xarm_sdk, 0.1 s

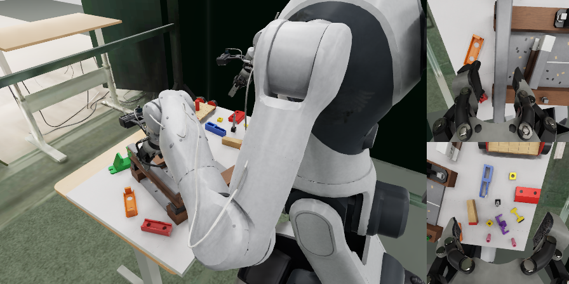R 375 -245 200, 45 6 -89, 14 -99 0, 121. L 384 240 167, 48 -10 -87, -21 -98 0, 48. Camera -114 660 698, 44 -67 -60, -83 -55 0
right.set_servo_cartesian([374.9, -244.6, 199.5, 179.8, -26.9, 8.2])
right.set_gripper_position(850)
left.set_servo_cartesian([384.1, 240.1, 167.0, -179.8, -29.6, -12.5])
left.set_gripper_position(336)

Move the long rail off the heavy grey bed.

right.set_servo_cartesian([374.7, -244.4, 199.4, 179.9, -26.8, 8.2])
left.set_servo_cartesian([382.8, 237.8, 156.8, -180.3, -29.4, -13.4])
left.set_gripper_position(324)
